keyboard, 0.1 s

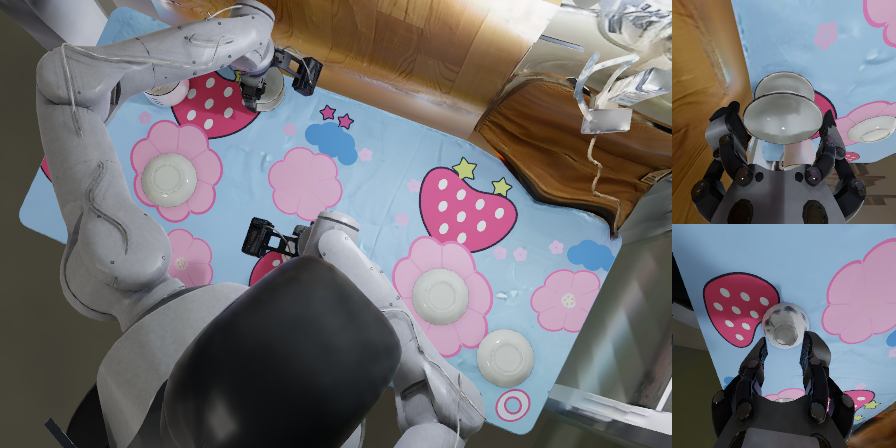R -68 1406 168, -25 96 8, 30 0 95, 47. L -151 1404 503, 1 100 0, -31 0 -95, 99. Camera 1470, 0 99 15, 100 0 0

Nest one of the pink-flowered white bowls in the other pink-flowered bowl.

R> x1 L> f2 x20
